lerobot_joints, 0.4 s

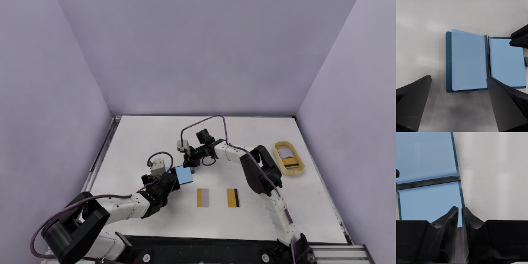R joints 34 137 100 -15 -46 -44, 401 96 21, -5 84 -54, 100 8 3, 5. L joints -38 81 25 14 -39 -37, 298 186 40, 84 14 -52, 22 -97 10, 91. Camera -121 20 857, 66 1 -75, 0 -100 -1
{"right_j1.pos": 34.3, "right_j2.pos": 137.2, "right_j3.pos": 100.5, "right_j4.pos": -15.0, "right_j5.pos": -45.9, "right_j6.pos": -43.9, "right_grip.pos": 5, "left_j1.pos": -38.4, "left_j2.pos": 81.2, "left_j3.pos": 24.7, "left_j4.pos": 13.9, "left_j5.pos": -39.3, "left_j6.pos": -37.0, "left_grip.pos": 99}

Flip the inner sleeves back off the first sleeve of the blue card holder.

{"right_j1.pos": 34.4, "right_j2.pos": 137.4, "right_j3.pos": 100.7, "right_j4.pos": -15.9, "right_j5.pos": -45.7, "right_j6.pos": -43.8, "right_grip.pos": 5, "left_j1.pos": -39.2, "left_j2.pos": 80.8, "left_j3.pos": 26.9, "left_j4.pos": 13.0, "left_j5.pos": -39.3, "left_j6.pos": -38.6, "left_grip.pos": 99}
